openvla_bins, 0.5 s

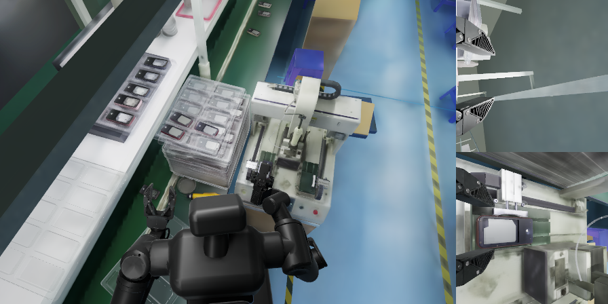R 198 130 1375, 21 -24 95, 96 24 -15, 67. L -245 125 931, 12 -98 -18, 99 12 2, 68. Camera 1350, -1 -50 -87

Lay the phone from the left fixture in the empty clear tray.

129 128 130 128 129 128 94 128 128 128 128 128 128 158
